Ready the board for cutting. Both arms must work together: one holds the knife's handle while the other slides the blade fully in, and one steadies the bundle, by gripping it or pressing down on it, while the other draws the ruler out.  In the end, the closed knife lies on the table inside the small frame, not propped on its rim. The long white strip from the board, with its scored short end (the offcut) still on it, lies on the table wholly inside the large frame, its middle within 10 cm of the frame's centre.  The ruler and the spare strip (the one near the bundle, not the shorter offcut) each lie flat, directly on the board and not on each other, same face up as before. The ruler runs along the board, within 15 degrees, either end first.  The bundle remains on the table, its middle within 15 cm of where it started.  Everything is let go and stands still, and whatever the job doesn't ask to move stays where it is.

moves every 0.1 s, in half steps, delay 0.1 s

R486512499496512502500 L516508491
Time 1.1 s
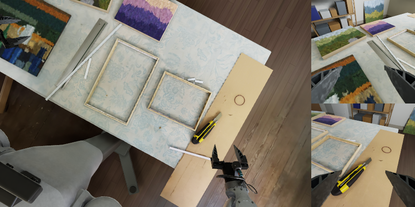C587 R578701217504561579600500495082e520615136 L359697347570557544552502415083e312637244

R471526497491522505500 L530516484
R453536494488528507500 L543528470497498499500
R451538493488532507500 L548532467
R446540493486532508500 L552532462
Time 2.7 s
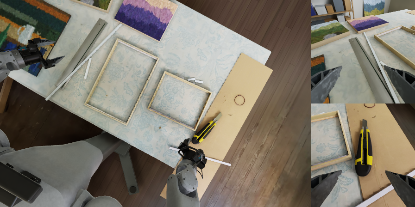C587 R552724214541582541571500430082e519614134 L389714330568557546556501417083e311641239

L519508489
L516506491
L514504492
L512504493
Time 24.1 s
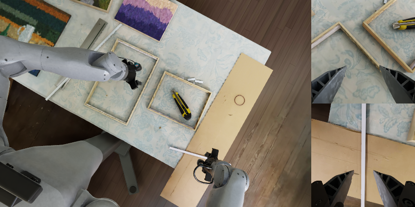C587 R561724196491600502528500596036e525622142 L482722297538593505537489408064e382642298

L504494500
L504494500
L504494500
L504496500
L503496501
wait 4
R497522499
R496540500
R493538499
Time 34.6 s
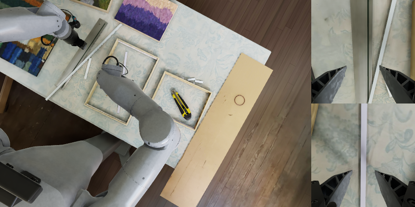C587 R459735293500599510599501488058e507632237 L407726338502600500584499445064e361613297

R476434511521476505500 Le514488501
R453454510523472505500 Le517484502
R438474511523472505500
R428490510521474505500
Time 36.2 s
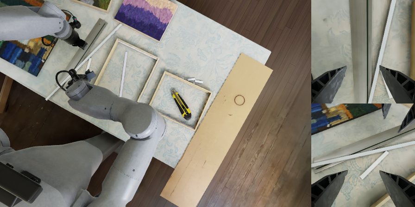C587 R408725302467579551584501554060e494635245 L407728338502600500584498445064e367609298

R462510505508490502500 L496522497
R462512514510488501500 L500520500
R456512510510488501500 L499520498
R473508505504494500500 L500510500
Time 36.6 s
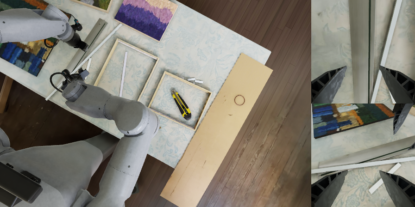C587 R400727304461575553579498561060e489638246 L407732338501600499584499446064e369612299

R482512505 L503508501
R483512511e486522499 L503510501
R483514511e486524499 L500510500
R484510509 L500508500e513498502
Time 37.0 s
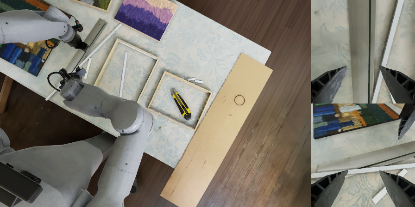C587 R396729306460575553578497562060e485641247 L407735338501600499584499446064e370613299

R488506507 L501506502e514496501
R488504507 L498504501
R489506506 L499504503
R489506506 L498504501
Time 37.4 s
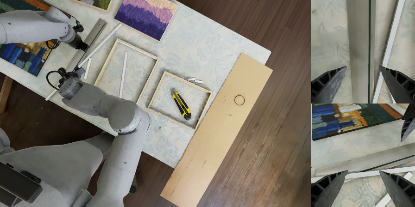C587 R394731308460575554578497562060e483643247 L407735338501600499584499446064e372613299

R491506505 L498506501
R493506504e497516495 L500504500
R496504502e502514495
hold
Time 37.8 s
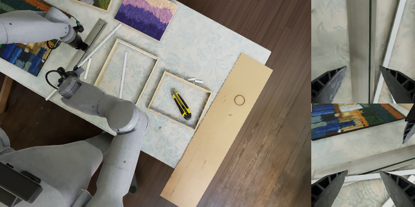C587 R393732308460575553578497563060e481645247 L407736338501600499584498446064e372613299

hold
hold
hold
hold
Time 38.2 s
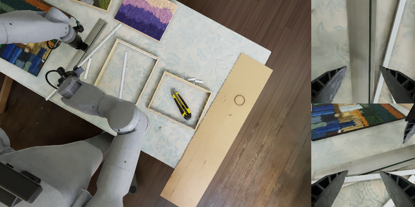C587 R393732308460575553578497562060e482646246 L407736338501600499584499446064e372614299

hold
R501510497 L500510500
R501518497 L498518501
R503518496 L499516498
R500516496 L500508500
R498516496 L502504499
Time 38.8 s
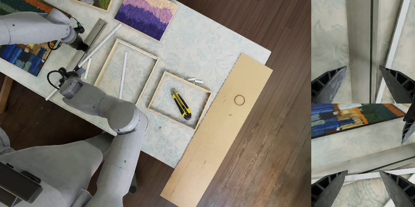C587 R393734308460574554578497562060e481647246 L407739338501600499584499446064e373615300

R499516494e502520492 L500504500
R500514496e504522491 L500504500
R501510497
R500508500 L502504499
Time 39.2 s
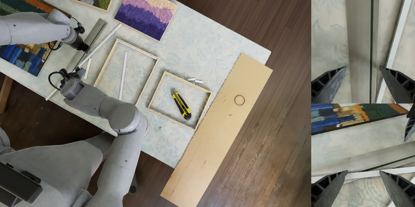C587 R393737308460575553578497562060e481650245 L407739338501600499584499446064e373616300

R497506499 L502506499
R497506499 L499504498
R496508497 L498504496
R499506498 L498504496500498500460
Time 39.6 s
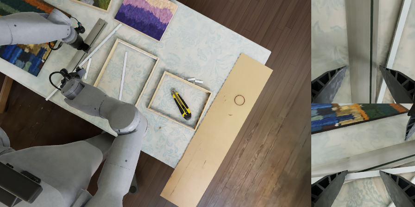C587 R393737308460574554578497562060e481651245 L407740338501600500584499446064e374616300

R500506496 L498504496500498500460
R502506495e504508495 L499504494497500499460
R502506495 L499502494497500499460
R500506496 L499502494497500499460
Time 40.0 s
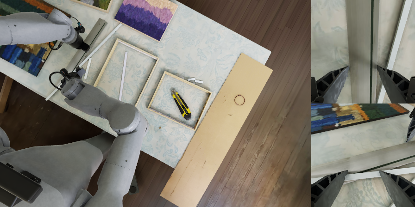C587 R393737309460574554578497562060e481651244 L407740339501600500584499446054e373616300

R502506495 L499502494
R502506495 L499502494
R502506495 L499502494
R502506495 L499502494
R502506495 L499502494
R502506495 L499502494
R502506495 L499502494
R502506495 L499502494
R502506495 L499502494
R502506495 L500502496
R502506495 L500502496
R502506495 L500502496
R502506495 L500502496
R502506495 L500502496
R502504495 L498496496
R502502495 L498490496
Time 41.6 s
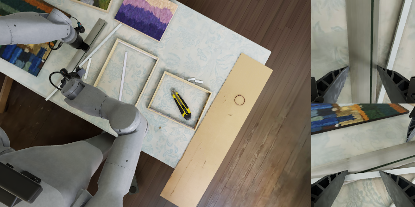C587 R393737308460574554578497562060e481652244 L407740339501600500584499446054e373616300

R502504495 L497490504
R505506497 L496492518502502499490
R504506498 L492492536504504500490
R504506498 L489494542505506502490
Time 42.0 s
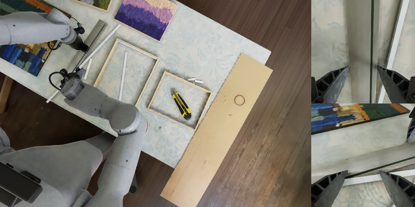C587 R393737308460574554578497562060e481652244 L406739337502600497583497445055e373616300

R502508499e503514494 L490494544505506502490
R501510497e502516492 L491494541505508502490
R501508497 L491490539505506502490
R499504498 L494488531
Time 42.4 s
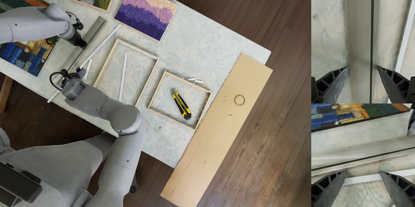C587 R393739308460574554578497562060e481654243 L404739343502600497580497441054e374617300

L497470524
L497456520
L500450521
L497456520e502464495
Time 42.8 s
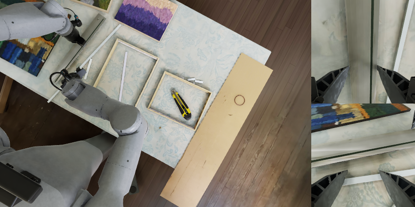C587 R393739308460574554578497562060e481654243 L404734344501600497580497440054e374615300

L498462517e507466496
L500468516504502500490
L503476514
Re505510493 L500480516
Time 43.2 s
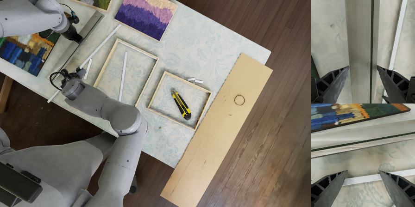C587 R393739308460574554578497562060e481654243 L404728345502600497580497440054e374610299

Re505510493 L497480515
L499480514e511480496
L499482514e514478497
L500482516505502502490
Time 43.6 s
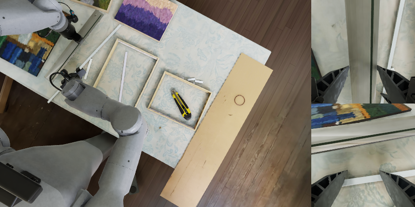C587 R393739308460574553578497562060e481655242 L403726345502600497580497440054e374608298

L501480515505502502490
L501484515
L501488515
L500492513
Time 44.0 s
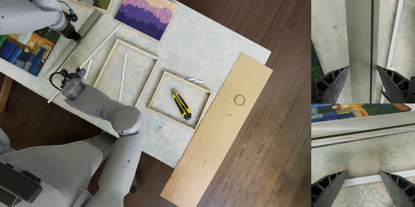C587 R393739308460574553578497562060e482655242 L404724345501600497580497440054e375606298

L500492513
L501492515
L501492515
L501492515
L501492515
L501492515
L501492515
L501492515
L500494513
L500494512
L499496507
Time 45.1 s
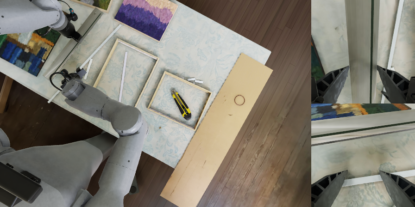C587 R393739308460575553578497562060e482655242 L404724346501600498580498440054e375606298

L499496507
L498498505
L498498505
L500498504e508494498
L500498504e508494498
L501496506
L501498506
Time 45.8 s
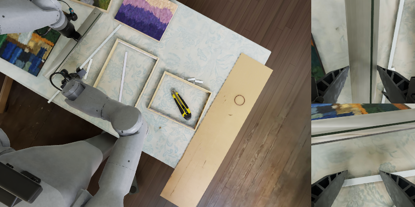C587 R393739308460575553578497562060e482655242 L404724346501600498580498440054e376605298

L501498506
L500498504
L500498504
L500498504
L500498504
R504482498498504501500 L500498504
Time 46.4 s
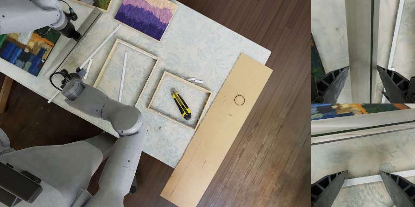C587 R393739308460575553578497562060e482655242 L404724346501600498580498440054e376605298

R505464497496510502500 L500498504
R506456499492520502500 L500498504
R505458497488528502500
R507464496484532504500
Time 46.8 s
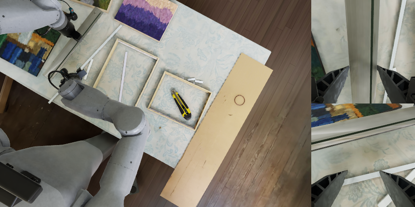C587 R396734307467578553585499553060e484655242 L404724346501600499580498440054e376605298

R510470497484532504500
R513476502483532502468
R513480502483532502469
R512482505484532504481
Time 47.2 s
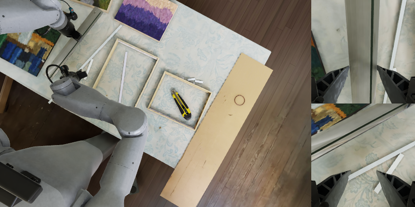C587 R401730306480585549595505531040e483656241 L404724347501600499580498440054e376605298

R515484506484532504500
R518486508483534502500
R519486510483534502500
R516488512486530503500
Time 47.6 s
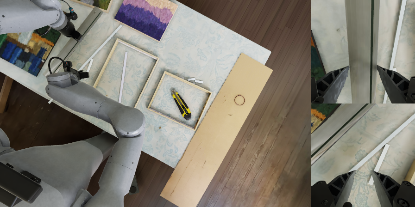C587 R406729306491591541600507507030e480658241 L404723347501600499580498440054e376605298

R515490510490526503500
R511492508492520502500
R503494505495512503500
R501494506496510502500
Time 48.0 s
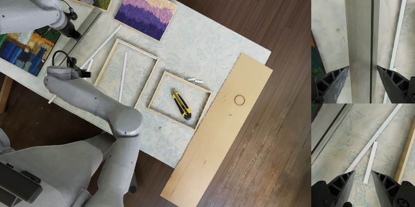C587 R410728307496594535599508490030e478658242 L404723347501600499580498440054e376605298

R503494505495512503500
R504494507495512503500
R504494507496512500500
R503494505496512500500
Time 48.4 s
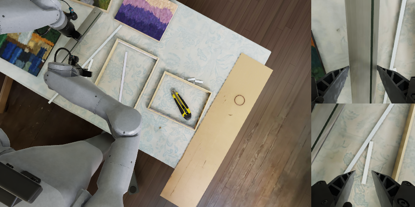C587 R412728308499595531598507482030e477658242 L404723347501600499580498440054e376605298

R500494504495512503500e495482512
R500494504497508504500e500482509
R500492509
R496494505
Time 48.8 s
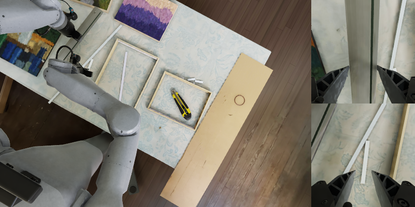C587 R413727308500596528597507476030e476656243 L404723347501600499580498440054e376605298

R495496503
R495496503
R495496503
R496496502
R498496501
R498498501
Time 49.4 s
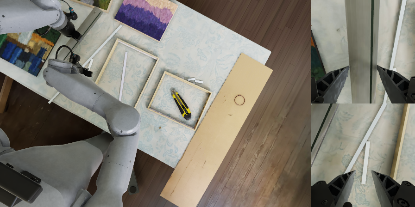C587 R413727308500596528597508476030e475656243 L404723347501600499580498440054e376605298

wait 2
R504520507502508499495
R506536511502516499495
R504536503497514499500
R501530502497508499500
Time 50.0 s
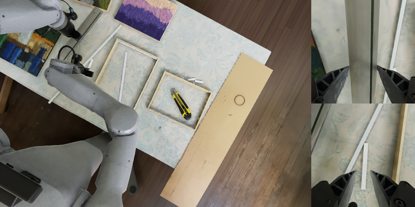C587 R414732310503596529595507468025e473657243 L404723347501600499580498440054e376605298

R500526504
R499524503
R499518503500502500500
R500516500
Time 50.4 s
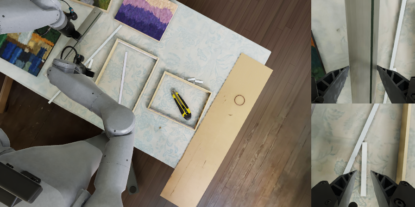C587 R414736311503596529594507467025e471658243 L404723347501600499580498440054e376605298

R500514500e496496502
R501512502e495494503
R503508505
R500510504
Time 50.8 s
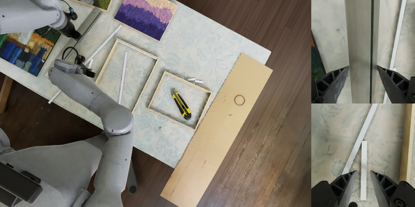C587 R414738312503596529594507466025e470658243 L404723347501600499580498440054e376605298

R499508503
R499506498
hold
R499502498498502501475
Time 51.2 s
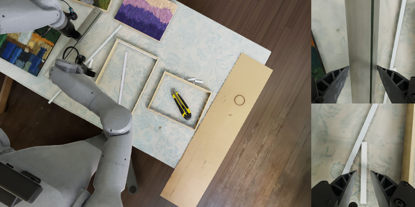C587 R414739312503596529594507466025e469658243 L404723347501600499580498440054e376605298

R499502498498502501475
R499502498500500500489
R499500498500500500492
R499500498500500500492
